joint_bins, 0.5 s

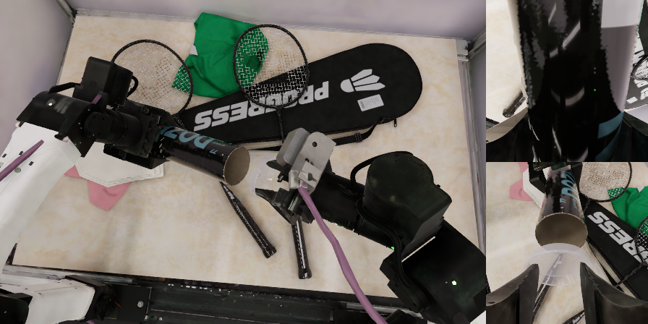R joints 39 69 68 -22 -26 -13, 250 -21 314, 35 87 -35, 93 -37 1, 41. L joints -11 93 79 -59 8 -89, 339 185 163, 24 -18 -95, 94 -20 27, 62. Camera 149 3 776, 25 3 -97, 10 -99 -1

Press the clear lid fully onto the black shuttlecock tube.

128 129 129 127 127 128 153 128 128 128 128 128 128 60
